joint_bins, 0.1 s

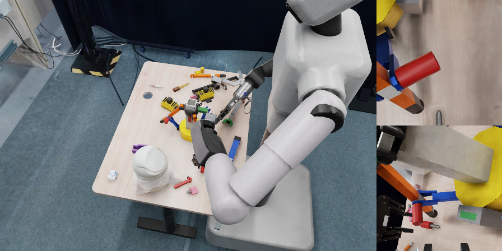R joints -34 31 -12 -92 61 18 33, 244 -104 88, 51 77 -38, 15 -51 -85, 27. L joints -47 40 97 -102 -16 57 -29, 267 104 51, 1 -8 -100, -100 1 -1, 24. Camera 214 696 1121, 11 -59 -80, -98 -19 0

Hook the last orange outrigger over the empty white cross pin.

124 132 135 124 127 133 125 102 128 128 128 128 128 128 128 86
